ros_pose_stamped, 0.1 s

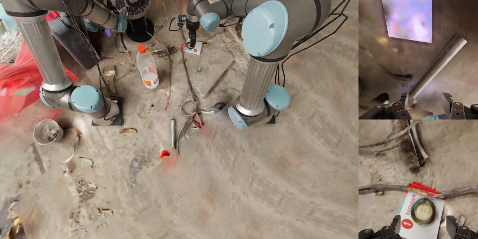R 415 -58 63, 0 0 -100, 100 6 0, 73. L 644 398 34, 50 -15 -85, 44 89 10, 57. Camera -304 29 991, 26 -1 -97, -1 -100 1
right_pose: {position: {x: 0.4148, y: -0.0579, z: 0.0633}, orientation: {x: -0.685, y: -0.728, z: 0.000, w: 0.003}}
right_gripper: {position: 0.0725}
left_pose: {position: {x: 0.6441, y: 0.3978, z: 0.0342}, orientation: {x: 0.232, y: 0.934, z: -0.012, w: 0.270}}
left_gripper: {position: 0.0569}

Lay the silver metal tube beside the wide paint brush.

right_pose: {position: {x: 0.4148, y: -0.0579, z: 0.0633}, orientation: {x: -0.686, y: -0.728, z: 0.001, w: 0.002}}
right_gripper: {position: 0.0726}
left_pose: {position: {x: 0.6425, y: 0.4006, z: 0.0189}, orientation: {x: 0.232, y: 0.936, z: -0.010, w: 0.265}}
left_gripper: {position: 0.0574}
